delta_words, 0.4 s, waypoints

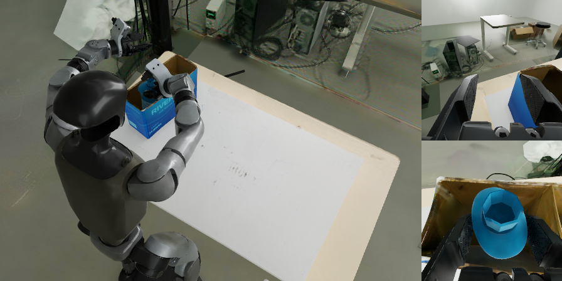R -187 923 839, -63 62 47, 61 3 79, 56. L -214 858 999, 81 22 55, 56 -1 -83, 51. Camera 1083, 0 82 57, 100 0 0

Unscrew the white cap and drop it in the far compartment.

R left 4 down 5 near 1 ccw 1 tipleft 1 close 37 L tipleft 1 open 1
